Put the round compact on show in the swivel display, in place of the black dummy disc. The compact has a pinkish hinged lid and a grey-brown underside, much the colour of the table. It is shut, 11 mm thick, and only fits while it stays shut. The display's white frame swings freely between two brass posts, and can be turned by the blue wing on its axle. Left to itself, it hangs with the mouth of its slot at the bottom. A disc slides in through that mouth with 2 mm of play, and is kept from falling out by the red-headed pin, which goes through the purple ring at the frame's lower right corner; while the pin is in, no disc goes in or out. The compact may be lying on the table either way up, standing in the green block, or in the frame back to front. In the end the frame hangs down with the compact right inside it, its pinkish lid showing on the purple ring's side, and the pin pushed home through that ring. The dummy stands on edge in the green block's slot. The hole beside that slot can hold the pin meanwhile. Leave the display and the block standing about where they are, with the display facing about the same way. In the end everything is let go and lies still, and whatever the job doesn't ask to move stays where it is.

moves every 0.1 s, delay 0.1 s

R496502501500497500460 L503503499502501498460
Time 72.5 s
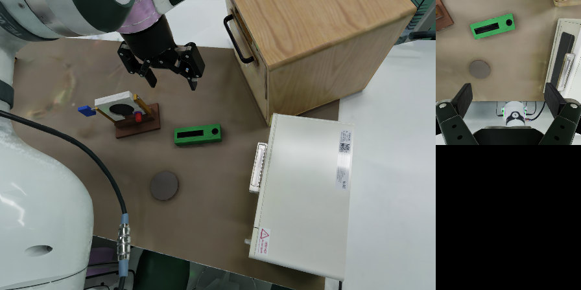C568 R455607320499599489598498479088e444567214 L275608361498600496597501475088e254563249

R493505502500494501460 L507506498503503496460
R483511505501487501460 L515514496508506491460
R476515507501481502465 L522520491511510487473
R469519509502476502480 L525524486514512484489
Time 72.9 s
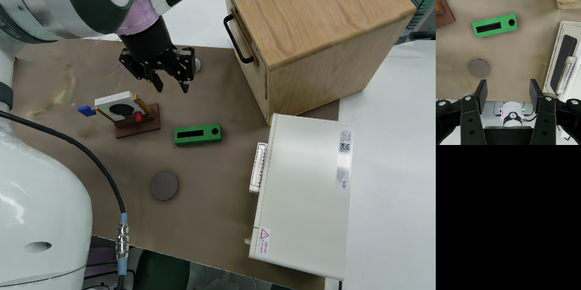C568 R452609321499599489599499486051e444567214 L278611363502600500596498473050e254562247

R466521509502474503489 L525527480516513483500
R466522508502473503500 L525528478517513482500
R466522507502472503500 L524529476517513481500
R466521507502472503500 L525530476517513481500
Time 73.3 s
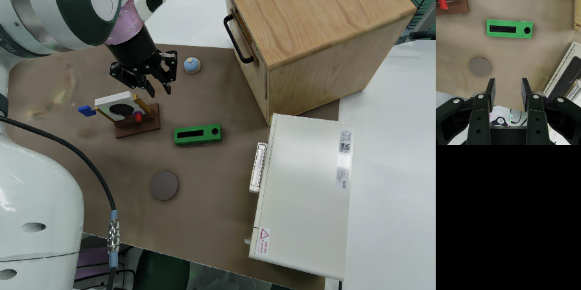C568 R442615324500600490599501512035e442567214 L288618362520597514590487459042e252560235

R466521508502472503500 L526530477518513482500
R466521508502472503500 L527530478518513482500
R466521509502471503500 L527529479518513482500
R466522509502471503500 L527528479518513482500
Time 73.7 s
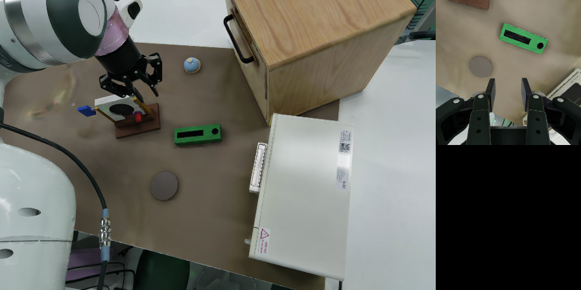C568 R430622326500600491590504543035e440567214 L298628358544586526579477443042e250560224

R466522510502471502500 L526527481518513482500
R467522510502472502500 L526526481518513482500
R468522511502472502500 L526526482518512482500
R469522511502471501500 L527525483517512483500
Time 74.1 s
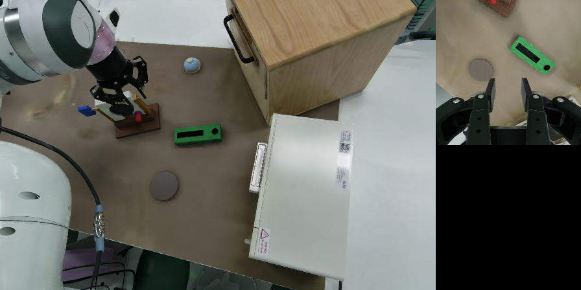C568 R420628328499600492577506564035e439568216 L306636355561572532567474430042e247560221

R469522512502471501500 L527524485518512483500
R469522512503471500500 L528524487518512483500
R469521513503471500500 L527526490518512483500
R469521513503471500500 L529527491517513483500
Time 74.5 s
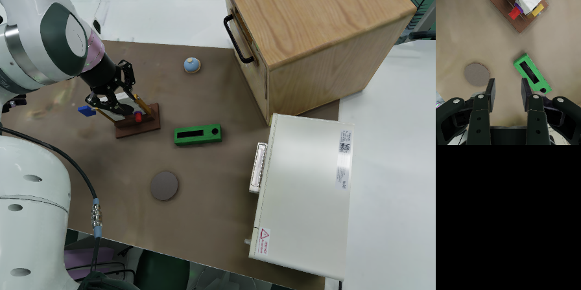C568 R409636331499600493552506585035e438569219 L316645350579551535551477417042e245560226

R468521513502471500500 L529526492517513483500
R469521513502472501500 L530525494518513482500
R470520513502473501500 L530525494518513482500
R477515512502478501500 L530526495518512482500
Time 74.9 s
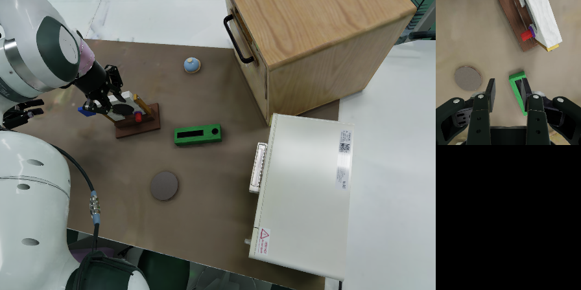C568 R399643333500600494526506596035e437571223 L325653346591529529534483408042e249561236

R483510511502483500500 L529527496518512482500
R490504510502489500500 L531526498516511483500
R495500509502493500500 L531523502515509485500
R498497508502496500500 L524517506511506490500
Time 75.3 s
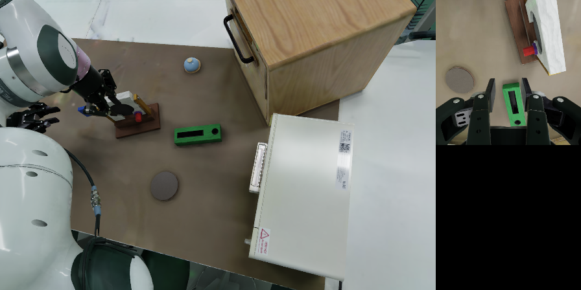C568 R395646334500600495514505599035e436572225 L332659342597511521522493403042e256563249

R499496507502497500500 L523511509507504493500
R499496507 L524504509505502496500
R499496507 L524499507504501497500
R499497506 L523498505503501497500
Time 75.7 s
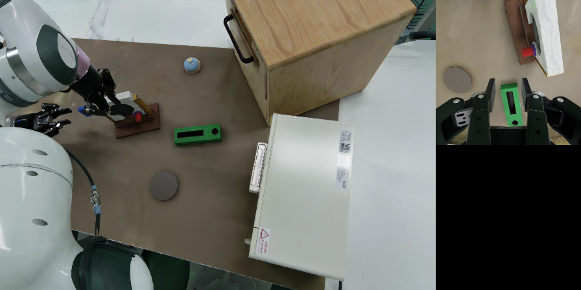C568 R394646335500600495512505599035e436572225 L338664344599503517517498401042e262568259

R499499504 L519498504502501497500
R499500502 L513499504
L512499504
L512498504
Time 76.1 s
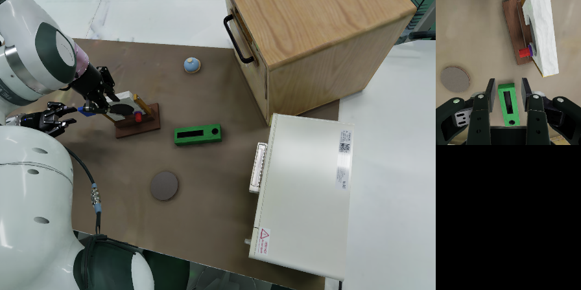C568 R394645336500600496511504599035e436573226 L343664344599501516516499401042e264569261

L513498504
L514498504
L511499503
L509499503
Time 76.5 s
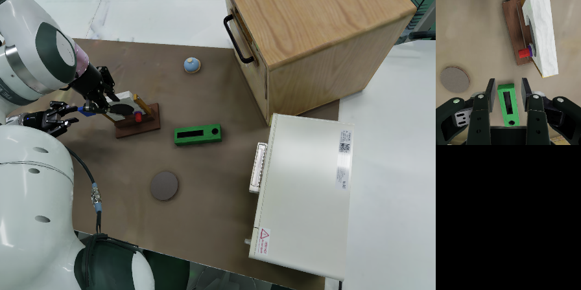C568 R394645336500600496511504599035e436573226 L345664344599500515515499401042e265569261

L506499503
L505499503
L504499503
L504499503
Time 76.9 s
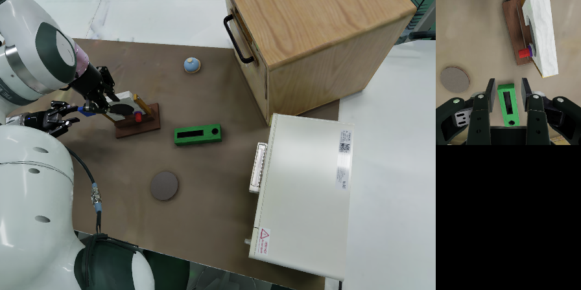C568 R394645336500600496511504599035e436573226 L346664345599500515515499401042e265570262

L504500502
L503500501
L502501501
hold
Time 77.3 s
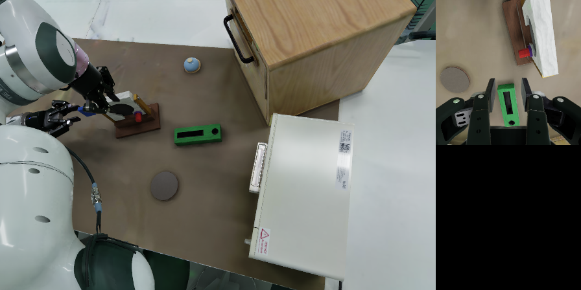C568 R394645336500600496511504599035e436573226 L347663345599500516516500401042e266570262

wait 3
L503500500
L506500500
L513500501
L517500501
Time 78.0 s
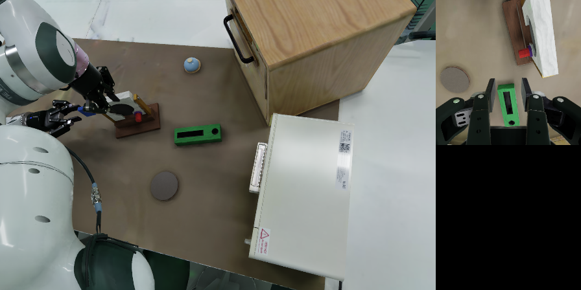C568 R394645336500600496511504599035e436573226 L348663345599499516516500401042e266570262

L516501502
L515502502
L512502503
L510501503
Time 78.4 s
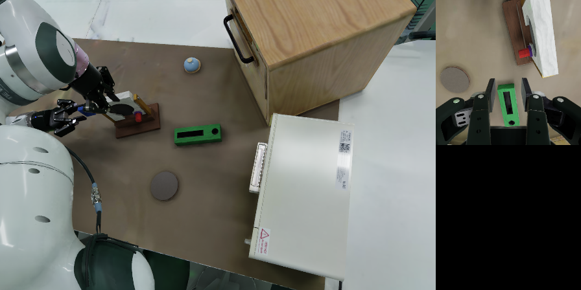C568 R394645336500600496511504599035e436573226 L353663345599499516516500401042e268570262

L510501503
L508501502
L508501502
L508501502
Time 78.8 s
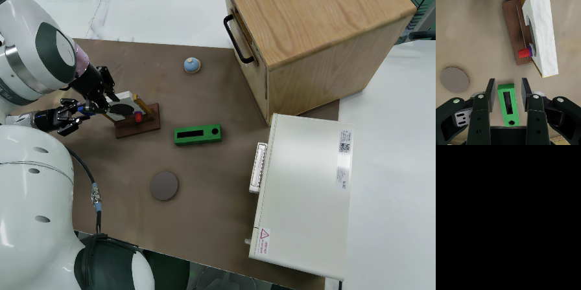C568 R394645336500600496511504599035e436573226 L356663346599499516516500401042e269571263

L505501502
L503501501
hold
hold
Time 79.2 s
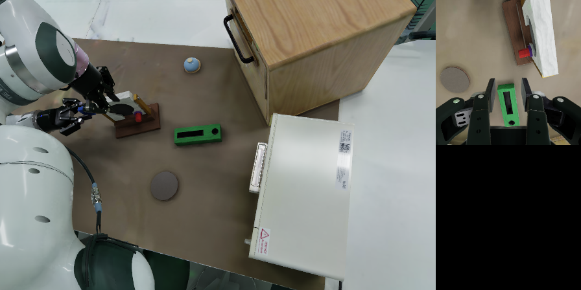C568 R394645336500600496511504599035e436573226 L357664346599500516516500401042e270571263

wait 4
L500500500500500500460
L500500500500500500460
L500500500500500500460
L500500500500500500477
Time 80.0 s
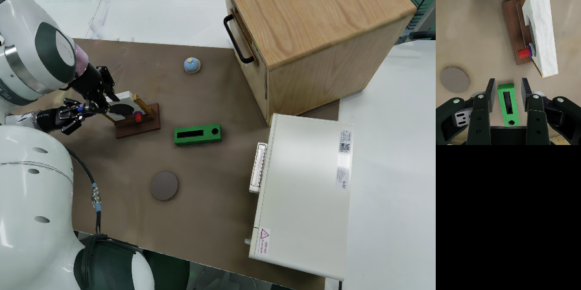C568 R394645336500600496511504599035e436573226 L357664346599500516516500401020e270571263

L500500500500500500485
L500500500500500500485
L500500500500500500485
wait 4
L500500500496500500490
L500500500492500499490
L500500500481500497490
L500500500472500496490
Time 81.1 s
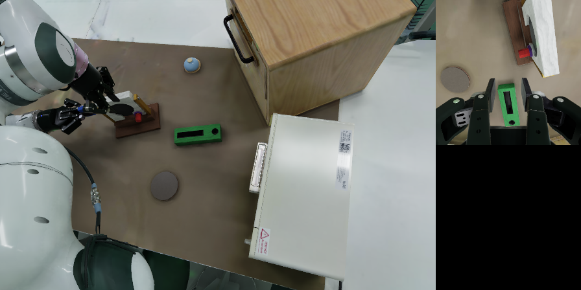C568 R394645336500600496511504599035e436573226 L357664346599500516516494401015e270571263

L500500500462500494490
L500500501455500493490
L500500501451500492490
L500500501449500492490
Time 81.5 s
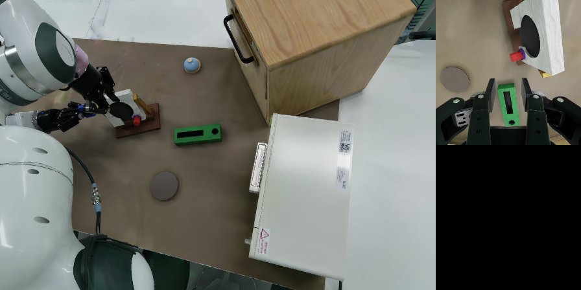C568 R394645336500600496511504599035e436573226 L357664346599500516515459410015e269571263

L500500501448500492490
L500500501448500492490
L499500501448500493490
L499500501448500493490
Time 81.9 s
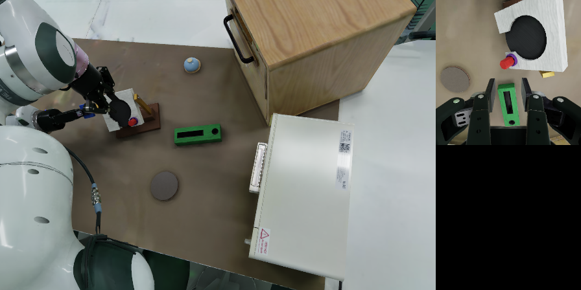C568 R394645336500600496511504599035e436573226 L357664347599499516508415448015e269571263

L499501501453501494490
L499501501457501494490
L499501501466501496490
L499502501474501497490
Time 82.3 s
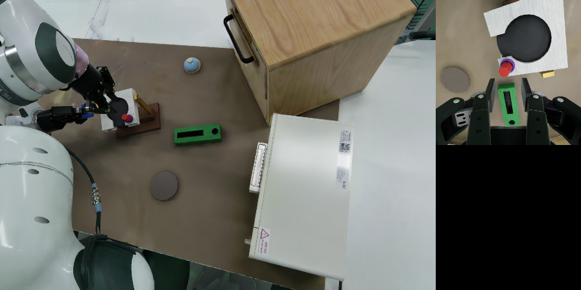C568 R394645336500600496511504599035e436573226 L357663347599499516501401485015e268571264

L499502500484501499490
L499502500491501500490
L499502500495501501490
L499502500497501501490
